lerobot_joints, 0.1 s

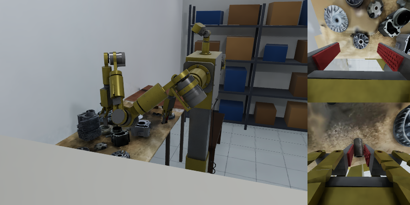R joints -94 115 -166 113 -28 -130 -107, 285 -109 44, 21 -1 -98, -26 -96 -5, 24. L joints -139 -72 115 -115 -59 143 -57, 413 430 243, 0 -1 -100, 1 -100 1, 83. Camera -236 1391 773, 36 -87 -34, -93 -38 0
{"right_j1.pos": -93.7, "right_j2.pos": 114.7, "right_j3.pos": -165.6, "right_j4.pos": 112.6, "right_j5.pos": -28.1, "right_j6.pos": -129.7, "right_j7.pos": -107.3, "right_grip.pos": 29, "left_j1.pos": -139.3, "left_j2.pos": -71.8, "left_j3.pos": 115.0, "left_j4.pos": -114.9, "left_j5.pos": -58.6, "left_j6.pos": 143.2, "left_j7.pos": -57.5, "left_grip.pos": 100}

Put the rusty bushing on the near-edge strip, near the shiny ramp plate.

{"right_j1.pos": -95.3, "right_j2.pos": 114.0, "right_j3.pos": -165.7, "right_j4.pos": 112.2, "right_j5.pos": -29.2, "right_j6.pos": -128.0, "right_j7.pos": -107.5, "right_grip.pos": 11, "left_j1.pos": -139.3, "left_j2.pos": -71.8, "left_j3.pos": 115.0, "left_j4.pos": -114.9, "left_j5.pos": -58.6, "left_j6.pos": 143.2, "left_j7.pos": -57.5, "left_grip.pos": 100}
